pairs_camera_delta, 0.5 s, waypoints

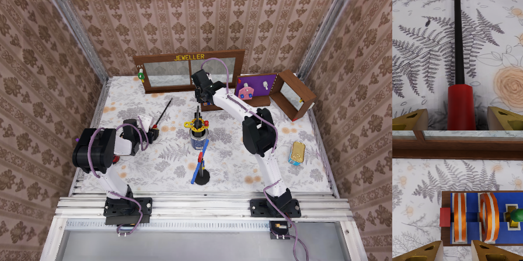R 44 -172 1045, -2 -14 99, 100 -9 1, 20. L -224 -8 1092, 34 -35 87, 92 30 -24, 42. Camera 947, -4 -50 -86

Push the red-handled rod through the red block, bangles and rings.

R: position x=+1 y=+2 z=+4 rotation rx=-0.4 ry=+0.2 rz=+0.5 grip=-1 | L: position x=+1 y=+3 z=+1 rotation rx=+0.1 ry=+0.1 rz=+0.7
